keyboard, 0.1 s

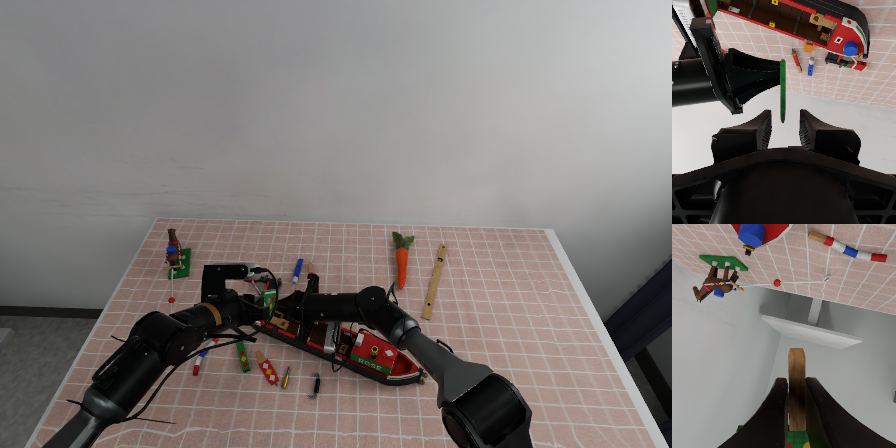R -123 682 419, -87 41 26, -16 26 -95, 8. L -165 600 381, 32 67 67, -95 25 21, 27. Camera 890, 0 71 70, 100 0 0

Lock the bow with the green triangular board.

R> x8 L> d2 f3 w4 x5
